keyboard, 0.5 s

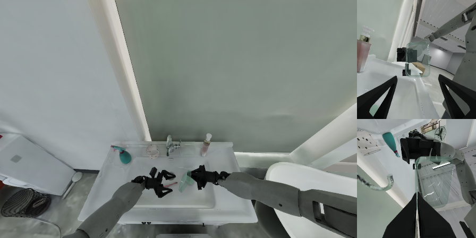R 66 696 258, -98 -19 6, 0 -29 -96, 2. L -29 734 222, 96 -28 -7, -17 -35 -92, 89. Base. Camera 1039, 1 71 71, 100 -1 0

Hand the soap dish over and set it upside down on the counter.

R> x2 L> d3 r5 w4 q1
